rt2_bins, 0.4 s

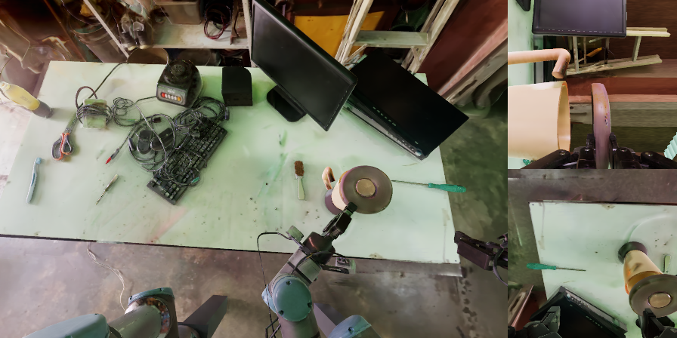R 376 -366 416, 48 0 -88, 0 100 0, 88. L 445 -171 256, 78 -63 0, 0 0 100, 16. Camera 321 58 948, 31 5 -95, 6 -100 -3

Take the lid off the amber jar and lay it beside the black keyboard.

0 128 128 128 128 128 128 0 131 132 128 128 127 132 255
